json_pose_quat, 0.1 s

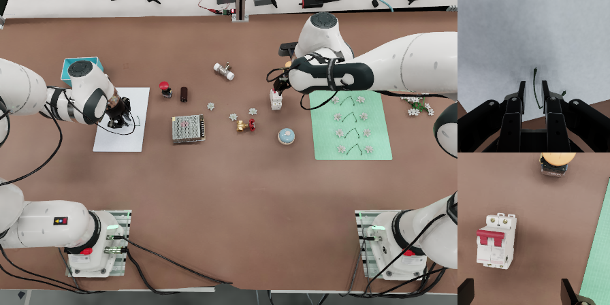R 505 -187 110, 0 6 -100, 17 -98 -6, 88. L 428 468 36, 0 0 -100, 94 -34 0, 23. Camera -53 25 1032, 33 3 -94, 0 -100 -3
{"right": {"position": [0.505, -0.187, 0.110], "rotation": [0.030, -0.996, -0.085, -0.002], "gripper": 0.088}, "left": {"position": [0.428, 0.468, 0.036], "rotation": [0.001, -0.819, -0.574, 0.001], "gripper": 0.023}}

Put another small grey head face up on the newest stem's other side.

{"right": {"position": [0.495, -0.111, 0.113], "rotation": [0.007, -0.997, 0.071, -0.006]}, "left": {"gripper": 0.022}}
